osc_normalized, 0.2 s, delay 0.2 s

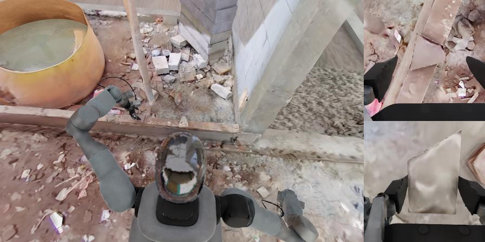R 109 -749 88, -9 -33 -94, -96 28 -1, 63. L 606 343 407, 14 -35 -93, -93 -38 0, 91. Camera -102 -3 1540, 52 3 -85, 9 -100 2

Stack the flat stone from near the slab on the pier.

[-0.323, 0.008, 0.070, -0.009, 0.001, 0.031, 0.51, 0.000, 0.000, 0.000, 0.000, 0.000, 0.000, -0.97]
